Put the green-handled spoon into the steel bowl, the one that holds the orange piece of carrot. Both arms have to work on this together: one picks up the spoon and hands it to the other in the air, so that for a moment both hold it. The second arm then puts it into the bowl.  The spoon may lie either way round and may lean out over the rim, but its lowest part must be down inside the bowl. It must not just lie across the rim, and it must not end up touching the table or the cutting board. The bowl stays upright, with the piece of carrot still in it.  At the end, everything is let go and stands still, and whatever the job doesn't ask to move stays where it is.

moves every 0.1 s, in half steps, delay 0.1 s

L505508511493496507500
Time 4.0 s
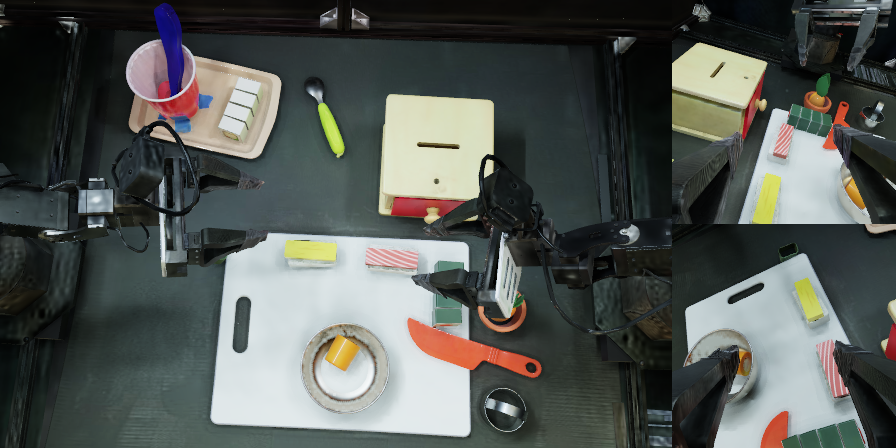C575 R524685290415551511530532590062 L479676304598519509514475404062

L508518521485490514500
L515522540473482521500
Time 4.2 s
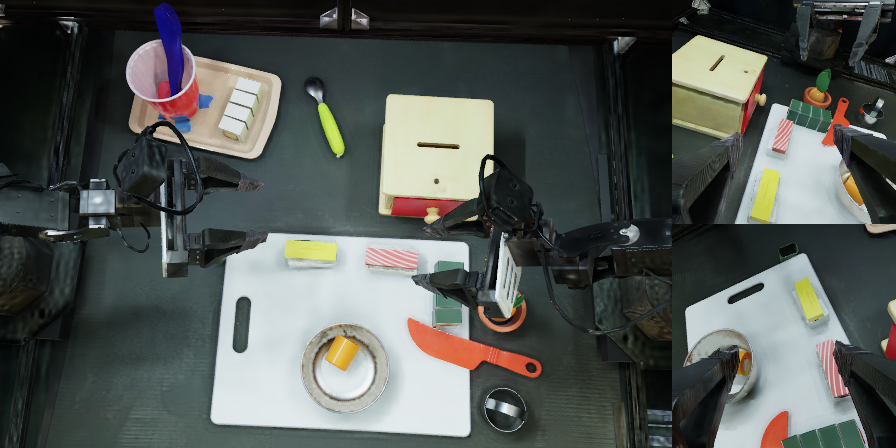C575 R524685290415551511530532590062 L478678304597522510516473405062

L523526556463474528500
L525530567458470531495
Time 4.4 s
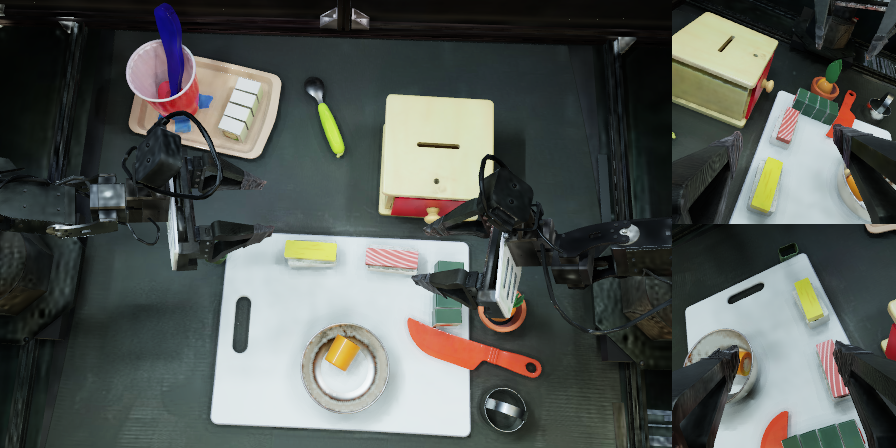C575 R524685290415551511530532590062 L479682307594531512524466409062

L525530567458468531495
L526530564460468530500
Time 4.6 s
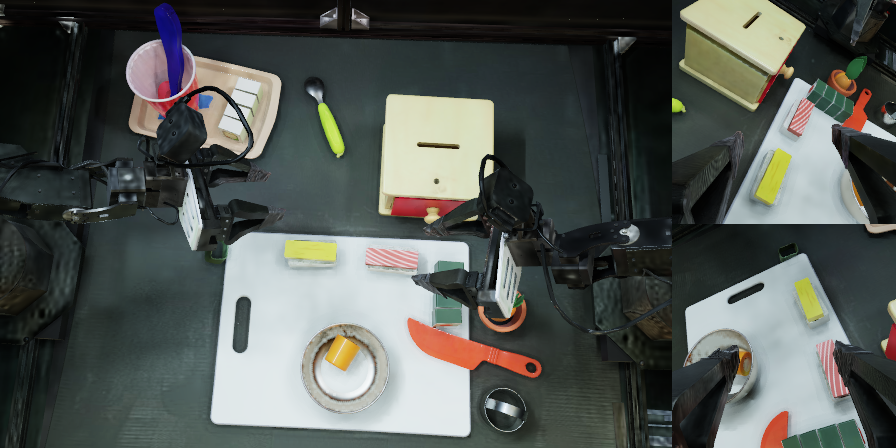C575 R524685290415551511530532590062 L481686312589543516536457417059

L526528564459468528500
L525528562459466528500
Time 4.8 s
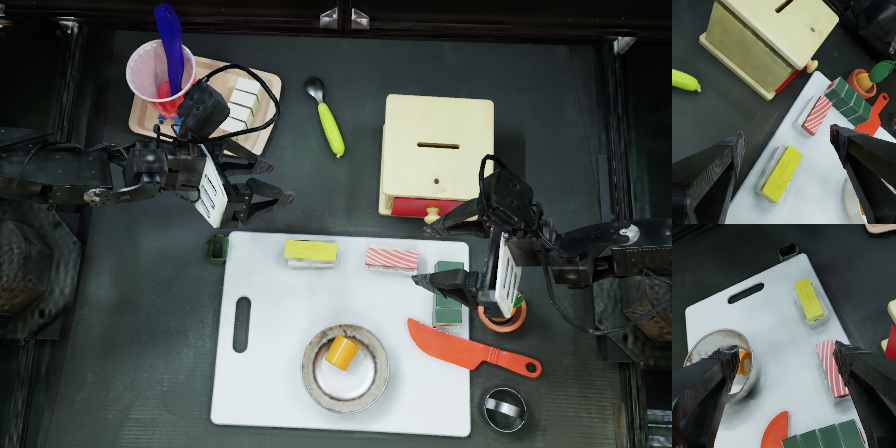C575 R524685290415551511530532590062 L483690317582554518548451428058

L525526562458466526500
L526526564459466525500
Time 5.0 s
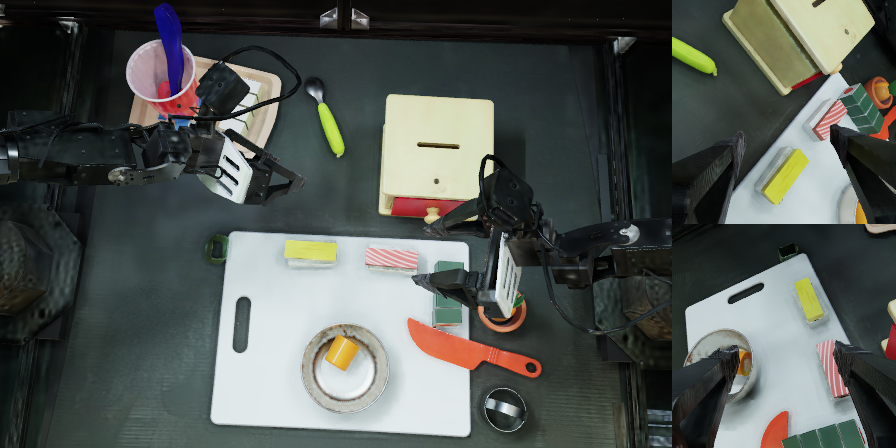C575 R524685290415551511530532590062 L485694322574565518561447441058

L526526564459464525500
L525528562459464525495
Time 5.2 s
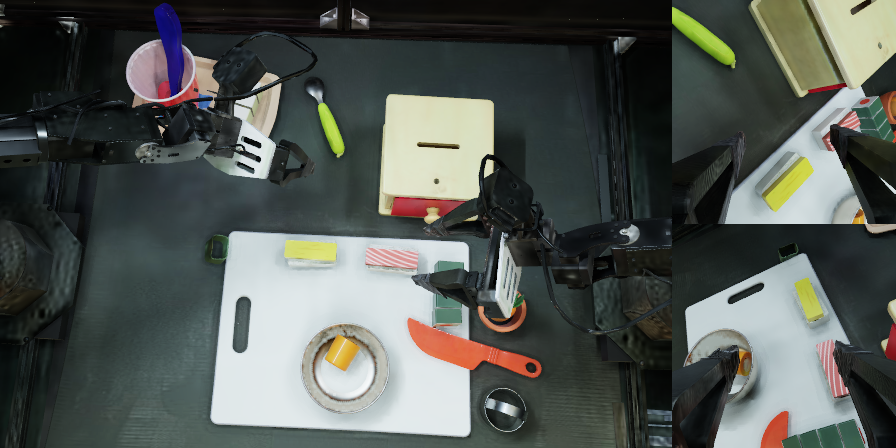C575 R524685290415551511530532590062 L486698327566574516571446455058

L525526562461466524495
L525526562461466524495
